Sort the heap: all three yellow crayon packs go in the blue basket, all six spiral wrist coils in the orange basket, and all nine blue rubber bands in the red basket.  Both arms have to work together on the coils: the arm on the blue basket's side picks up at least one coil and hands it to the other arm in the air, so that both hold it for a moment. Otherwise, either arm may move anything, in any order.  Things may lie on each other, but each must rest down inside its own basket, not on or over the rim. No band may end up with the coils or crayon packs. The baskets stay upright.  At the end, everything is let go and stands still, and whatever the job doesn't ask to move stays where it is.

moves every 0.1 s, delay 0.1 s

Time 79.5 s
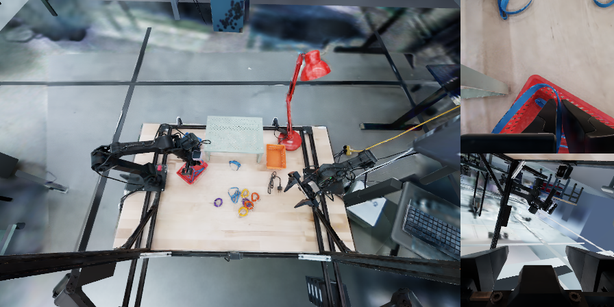C566 R564711288419502442556533424079 L454735342545589494486500401004

L496546504
L501540499
L500531500
L500517500500500500514
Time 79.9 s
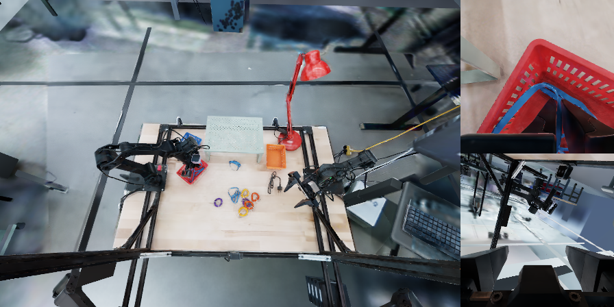C566 R564711288419502442556533424079 L453751342546589493484501401004

L500507500500500500513
L500500500500500500511
hold
hold
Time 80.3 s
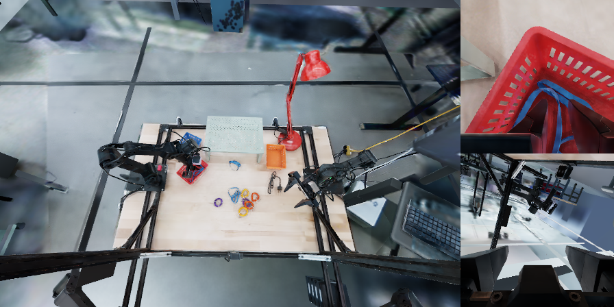C566 R564711288419502442556533424079 L453753342546589493484501401016

hold
hold
L501484500
L500469500
L506458495501503501500
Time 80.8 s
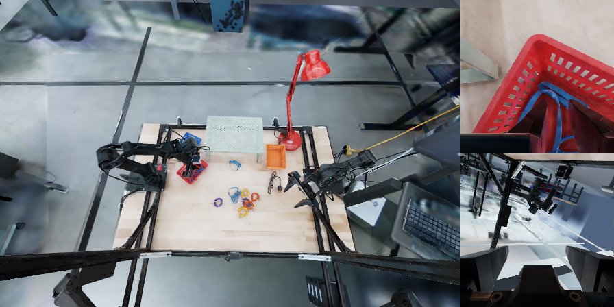C566 R564711288419502442556533424079 L453749342546589493484501401016

L512455488502506502500
L523458477505515504500
L530463469507523507500
L536465464508528509500
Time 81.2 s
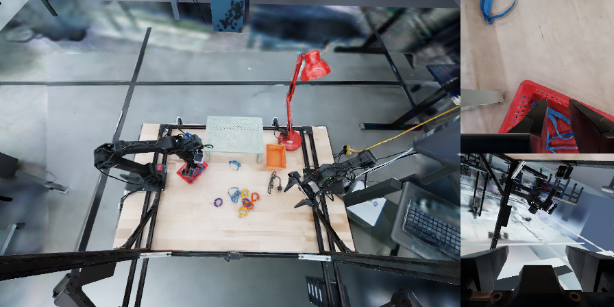C566 R564711288419502442556533424079 L460732336541591491470504405016

L537464464508528509500
L537464464509527508500
L537464464509526508500
L537464464509526502500
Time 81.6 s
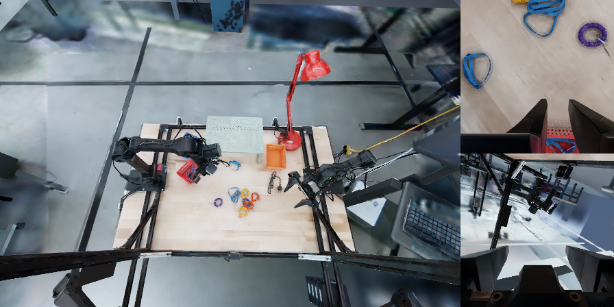C566 R564711288419502442556533424079 L477716320523597489432508427016

L538464463508527496500
L538464464508527495500
L538463464509526497500
L535479468509523494500
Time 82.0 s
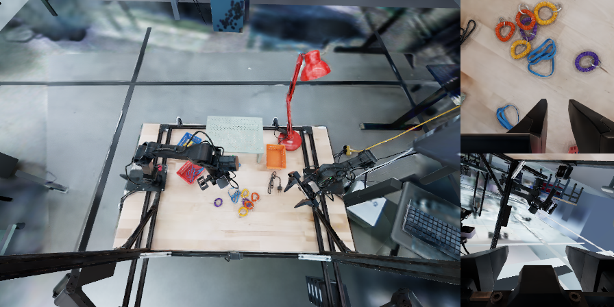C566 R564711288419502442556533424079 L491704307523597491412517455016

L532496472507521491500
L519529484505512501500
L507552494504504512500
L499565500504499516500
